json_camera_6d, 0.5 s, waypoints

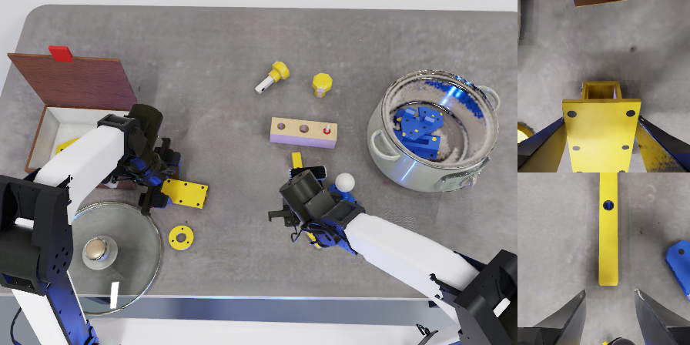R 99 67 881, -4 -9 99, 100 -9 4, 37. L -184 39 919, 25 44 86, 19 -90 40, 52. Camera 882, 1 -41 -91
{"right": {"position": [0.099, 0.067, 0.881], "rotation": [-0.085, -0.992, -0.095, 0.995, -0.089, 0.037], "gripper": 0.037}, "left": {"position": [-0.184, 0.039, 0.919], "rotation": [-0.950, -0.064, 0.305, 0.189, -0.896, 0.401], "gripper": 0.052}}

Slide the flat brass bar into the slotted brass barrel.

{"right": {"position": [0.097, 0.063, 0.926], "rotation": [-0.089, -0.992, -0.095, 0.995, -0.093, 0.037], "gripper": 0.036}, "left": {"position": [-0.184, 0.039, 0.919], "rotation": [-0.950, -0.064, 0.305, 0.189, -0.896, 0.402], "gripper": 0.011}}
